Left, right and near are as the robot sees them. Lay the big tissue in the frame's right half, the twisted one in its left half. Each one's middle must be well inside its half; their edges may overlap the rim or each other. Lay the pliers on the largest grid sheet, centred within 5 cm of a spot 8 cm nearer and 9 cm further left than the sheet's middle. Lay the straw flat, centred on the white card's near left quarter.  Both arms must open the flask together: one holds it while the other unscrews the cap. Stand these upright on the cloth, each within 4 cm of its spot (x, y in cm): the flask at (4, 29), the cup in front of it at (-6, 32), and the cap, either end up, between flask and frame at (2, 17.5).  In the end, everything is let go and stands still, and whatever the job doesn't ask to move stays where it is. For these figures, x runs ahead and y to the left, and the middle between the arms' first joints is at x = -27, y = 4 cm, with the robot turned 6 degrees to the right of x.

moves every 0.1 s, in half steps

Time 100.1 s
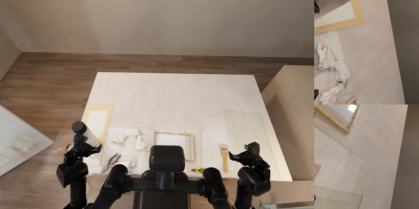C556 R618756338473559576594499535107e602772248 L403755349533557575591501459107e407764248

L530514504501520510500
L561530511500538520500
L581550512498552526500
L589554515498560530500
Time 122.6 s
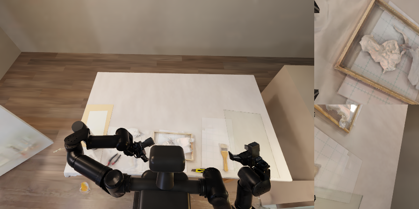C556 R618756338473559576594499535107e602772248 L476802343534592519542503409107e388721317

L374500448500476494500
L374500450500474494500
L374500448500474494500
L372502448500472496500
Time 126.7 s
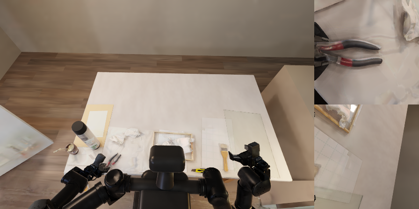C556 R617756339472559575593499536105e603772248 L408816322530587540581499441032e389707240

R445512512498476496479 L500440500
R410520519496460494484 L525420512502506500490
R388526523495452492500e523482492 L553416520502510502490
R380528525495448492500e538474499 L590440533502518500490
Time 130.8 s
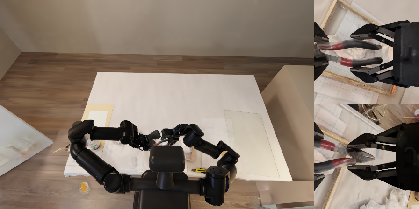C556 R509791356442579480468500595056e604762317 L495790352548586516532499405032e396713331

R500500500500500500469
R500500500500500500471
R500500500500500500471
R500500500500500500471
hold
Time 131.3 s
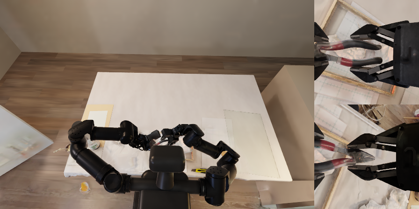C556 R509791356442579480468500595055e604762317 L495790352548586516532499405032e396713331

L500500500500500500533
L500500500500500500533
L498500498500500502526
L498500498500500502508
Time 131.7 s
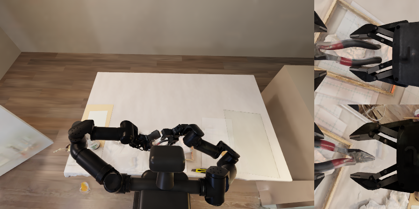C556 R509791356442579480468500595055e604762317 L496789351548587515532499405063e396713331

hold
hold
hold
L488472497500500500540
L477444492500500500540
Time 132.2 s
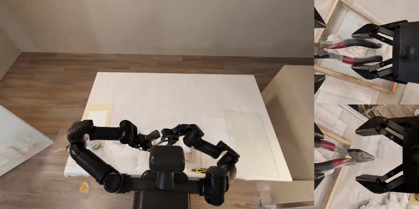C556 R509791356442579480468500595055e605762316 L494786350547587515532499405084e394711329

R530500506500504500490 L452416498504496498532
R559500515500506500490 L432402501504494496514
R598508504500528500490 L413406507506490494500
R619514487500550500490 L401416512509486493500
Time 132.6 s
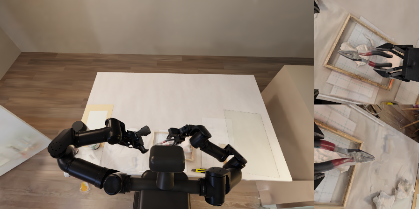C556 R522792358439579490482499598055e613761307 L479769349549586518536499407107e384707311

R631520470498558498490 L395422512507484492500
R631522464496560500490 L393422512507484492500
R631524462496562500490 L395422512509486493500
R634526458496562498490 L395422510509484493500
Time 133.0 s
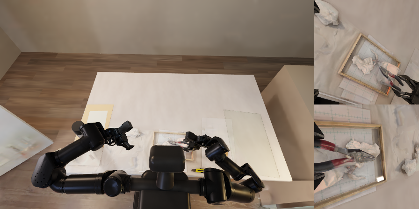C556 R549794354440578518526498597055e624759278 L457754351551583524544499410107e377712286

R632526456494560500490 L393424510509484493500
R630528456494562502490 L391428511507484492500
R630528458496564502490 L387436511507484492500
R628524460496564500490 L385442511507486492500
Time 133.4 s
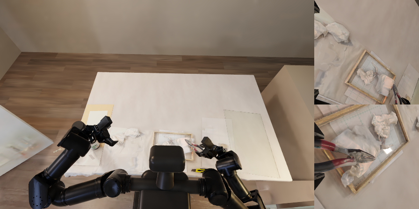C556 R575798348453578541565499576055e617760249 L434740353552579533552501415107e378718270

R629522462496564500490 L383452509505486492500
R627518466498562502490 L381460509503486492500
R603536472498550502490 L379468510503486492500
R578552480500538500490 L375472510502486494500
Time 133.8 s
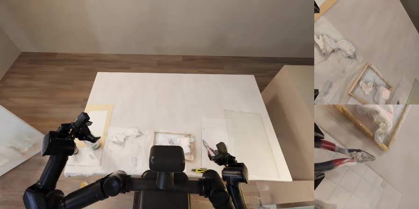C556 R599804342473579555589499545055e603763234 L409731355552576540560502420107e379719261

R537554487500518502490 L373480512500486494500
R513552493500506502490 L372482514501488492500
R500550498 L373484512503488492500
R498550498 L372484514502488494500
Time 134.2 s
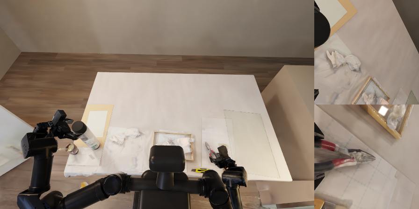C556 R602814341475579557592500540055e598764231 L383726358552573546566501425107e379717260

R498528498 L397488512502490494500
R498510498 L421490512502492496500
L457496505
L488500503
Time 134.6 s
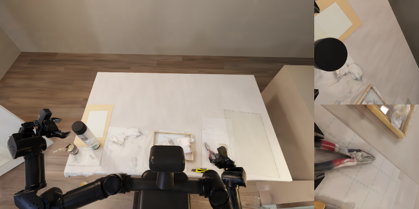C556 R602816341475578557591500540055e598764231 L370725359551571549569500428107e379715264

hold
hold
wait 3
R498502498498500500522
R498500498498500500522
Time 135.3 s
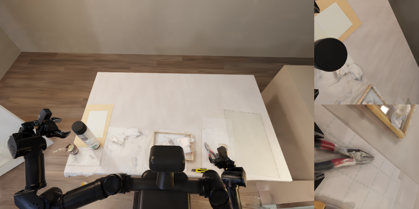C556 R602817342475578557591499540057e598764231 L370725359551571549569500428107e378715264

R498500498498500500519
R500496502500500500506
R500496502
hold
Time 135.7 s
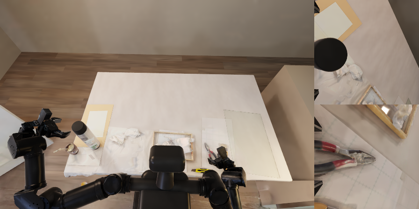C556 R602817341475579556592500540076e598764231 L370725359551571549569500428107e379715264

R502498502
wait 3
L510518505
L521538512
L527552514
L531554514
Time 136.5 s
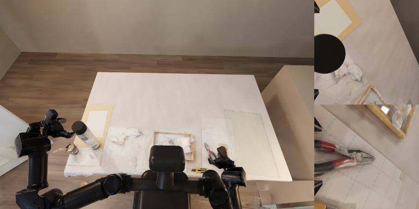C556 R602817341475579556592500540076e598764232 L374733362551571549569500428107e379716263

L527544514
L521532514
L517526515
L517524515
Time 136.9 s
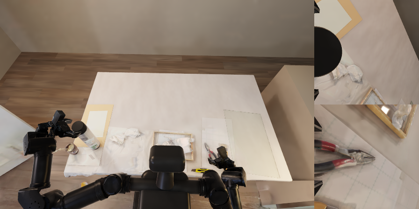C556 R602817341475579556592500540076e598764232 L378739366551571549569500428107e379717262

L511514509
L506504502
hold
hold
hold
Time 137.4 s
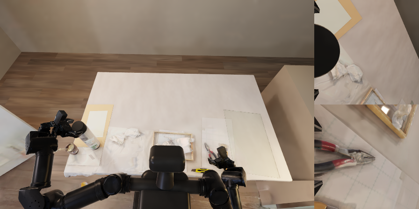C556 R602817341475579556592500540076e598764232 L379741366551571549569500428107e379718263

L500498500500500500460
L500498500500500500460
L500498500500500500460
L500498500500500500476
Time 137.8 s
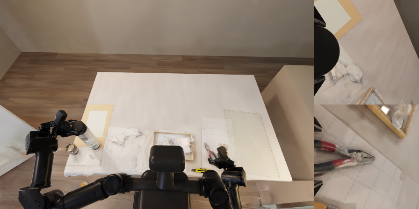C556 R602817341475579556592500540076e598764232 L379741366551571549569500428077e379718263

L500500500500500500479
L500498500500500500479
L500498500500500500479
hold
R503468492500500500531 L500492500
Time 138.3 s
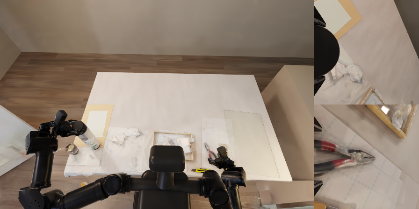C556 R602816341475579556592501540080e598764231 L379741366551571548569500428077e379717263

R507438485500500500531 L500484500
R494408479504496500522 L506458500500504500490
R476394478506492502506 L512434503502506500490
R428422494507482509500 L526432502506514500490
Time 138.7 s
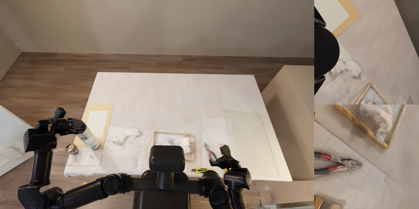C556 R597798338470577557589502545107e598762229 L381733365553571545567498425077e378716265

R389454511511474513500 L536442497506520500490
R368468516513470517500 L555464492504530500490
R366468518513470519500 L569480491504536502490
R366468518513470519500 L585492487502544500490
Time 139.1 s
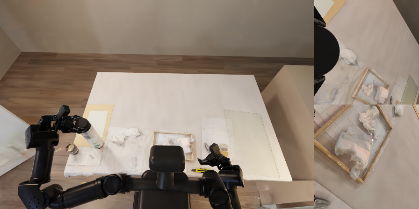C556 R572791340450567554578508562107e598764232 L393728363562571533548499412077e378715268

R366466519513470517500 L596498483502550500490
R366466519513470517500 L604500482502554500490
R366466519513470519500 L608498480502556500490
R364464517513470519500 L610498481500558500490
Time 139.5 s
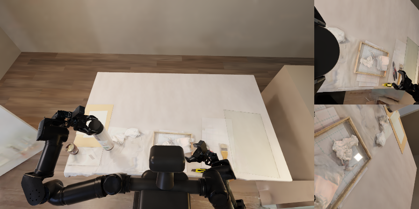C556 R545785344431555547562511578107e599771243 L415728359570571507511499401077e377714274

R366464519515470517500 L608498480500556500490
R366466519515468517500 L598500482502552498490
R366466518513468519500 L590502483502548498490
R366464519513470519500 L575514486500540500490
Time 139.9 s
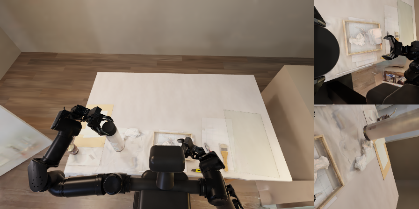C556 R518779347416542534542511590107e597778260 L434729355568571482475499403077e377712284

R366462519515470519500 L565524487500534498490
R366462519515470517500 L547538490500524498490
R366464519515470517500 L533546493500516498490
R366462519515470519500 L518544495500510500490
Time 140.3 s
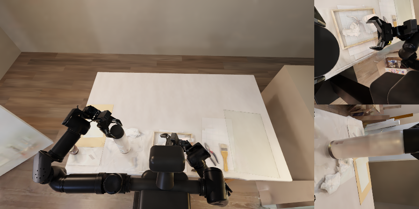C556 R491772351406528519521506598107e588784278 L442737354565571472460499408077e377711290

R366464518513470519500 L510538497
R389468513511476515500 L504522498
R411474511509480511500e464494573 L502510500
R451486506506488506500e488492547
